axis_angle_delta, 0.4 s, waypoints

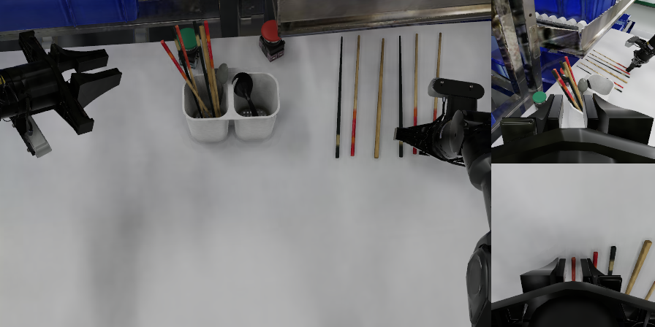R 472 -348 15, 27 -3 -96, 15 99 1, 20. L 484 158 268, 48 -76 -45, -81 -57 10, 21. Camera 108 -30 1019, 31 0 -95, 1 -100 0

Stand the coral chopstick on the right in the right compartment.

right position: -0.3 0.0 -0.7; rotation: 0.24 0.96 -0.13 0.6; gripper: 0.0
left position: -1.5 10.8 -0.7; rotation: -0.03 -0.06 1.00 12.3; gripper: 2.2
